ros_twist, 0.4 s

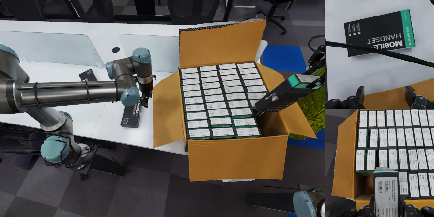R 349 -361 439, -6 24 -97, 98 22 0, 41. L 358 262 149, -15 5 -99, 99 -5 -15, 71. Camera -62 20 879, 46 18 -87, 19 -98 -10

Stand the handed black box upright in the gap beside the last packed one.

right_twist: {linear: {x: 0.000, y: 0.000, z: 0.000}, angular: {x: 0.00, y: 0.00, z: 0.00}}
right_gripper: {position: 0.001}
left_twist: {linear: {x: -0.026, y: 0.069, z: -0.095}, angular: {x: -0.06, y: -0.20, z: 0.19}}
left_gripper: {position: 0.072}
